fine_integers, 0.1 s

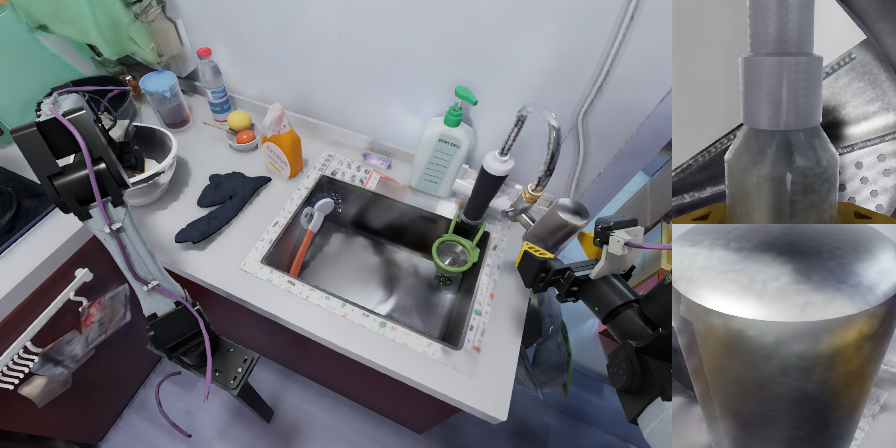R 340 -200 241, 78 58 -23, 59 -80 -3, 93. L 277 712 73, 27 15 -95, 51 -86 1, 31. Camera -82 -16 717, 53 25 -81, 42 -91 0
33988,-19961,24135,-20804,-6613,-16390,9256,27681,71156,7252,-29261,-7982,-4730,3100

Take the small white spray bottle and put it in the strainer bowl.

34785,-19794,25227,-20604,-6516,-16845,9300,28286,71385,4822,-29286,-7970,-4511,0
